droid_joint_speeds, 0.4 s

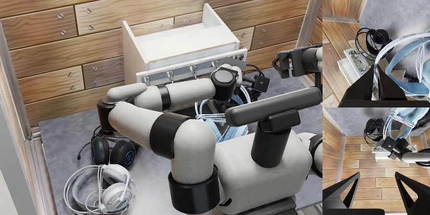R joints 47 79 127 -135 19 -66 -81, 278 -245 538, 80 2 -60, -1 100 1, 89. L joints -66 17 -75 -119 -28 51 -51, 424 -169 366, 51 -40 -77, -57 52 -64, 8. Camera -433 366 1235, 67 -23 -71, -33 -94 0

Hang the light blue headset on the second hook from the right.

[0.00, 0.00, 0.00, 0.00, 0.00, 0.00, 0.00, 0.01, 0.01, -0.02, 0.02, 0.04, 0.00, -0.04, 0.00, 1.00]
